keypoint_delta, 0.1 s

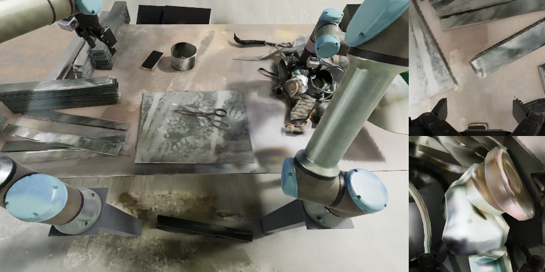R 486 709 762, 0 100 0, -98 0 19, 87. L -381 489 666, 2 100 6, -93 0 37, 88. Camera 743, 1 86 50, 100 -1 0

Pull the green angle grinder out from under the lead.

R501500474505500500496501502 L500500500496500501504500498
